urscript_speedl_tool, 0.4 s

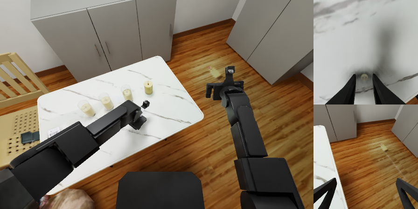R 288 509 396, 7 53 85, 99 -12 0, 99. L -104 671 265, 0 100 0, 81 0 -59, 26. Base. Camera 686, 0 87 50, 100 0 0

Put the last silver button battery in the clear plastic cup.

speedl(in_tool([0.000, 0.000, 0.000, 0.00, 0.00, 0.00]), a=5) # right
rq_move(2) # right
speedl(in_tool([0.002, 0.001, 0.003, -0.01, 0.01, -0.01]), a=5) # left
rq_move(227) # left
set_base([0.000, 0.000, 0.000])
